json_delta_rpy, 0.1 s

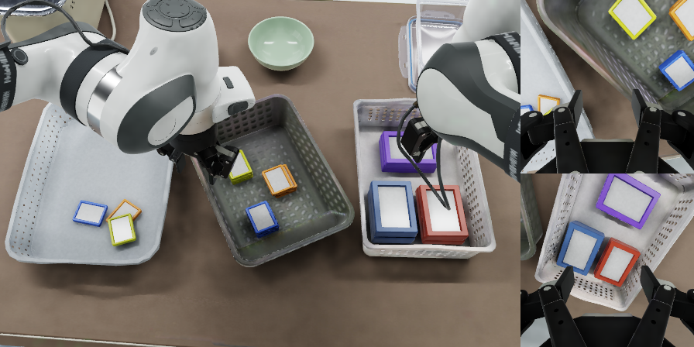R 453 -238 170, 0 -1 -100, 47 -88 0, 77. L 416 140 111, -3 4 -100, -30 -95 -3, 56. Camera 11 -2 858, 48 4 -88, 8 -100 -1

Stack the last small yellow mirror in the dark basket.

{"left": {"position": {"x": -5.0, "y": 11.7, "z": 0.0}, "rotation": {"roll": -0.2, "pitch": -0.1, "yaw": 3.3}, "grip": 0.65}}
